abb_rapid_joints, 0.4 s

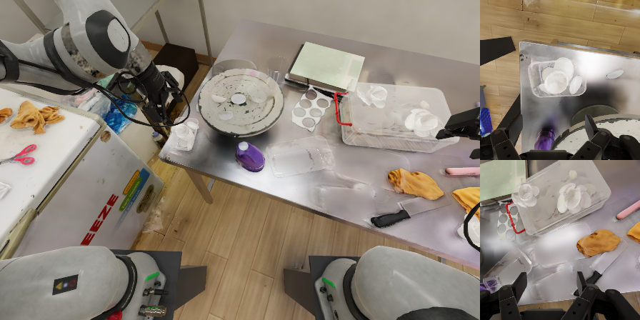R joints -22 -63 -13 -167 -1 122 1, 285 -451 301, 37 1 -93, -48 -85 -20, 75. L joints 13 -1 -18 -137 -23 131 -69, 473 211 158, -5 -27 -96, 98 -18 0, 89. Camera 52 -16 688, 44 3 -90, 3 -100 -2
T_ROB_R: MoveAbsJ [-21.9,-63.2,-13.4,-167.1,-0.6,122.3,1.5], vmax, fine, tool0;
T_ROB_R: g_MoveTo 74.9;
T_ROB_L: MoveAbsJ [13.4,-1.1,-18.0,-137.0,-23.1,131.4,-68.5], vmax, fine, tool0;
T_ROB_L: g_MoveTo 88.9;

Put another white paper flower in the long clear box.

T_ROB_R: MoveAbsJ [-31.9,-54.3,-14.7,-167.6,-1.4,125.2,11.5], vmax, fine, tool0;
T_ROB_R: g_MoveTo 74.7;
T_ROB_L: g_MoveTo 89.6;
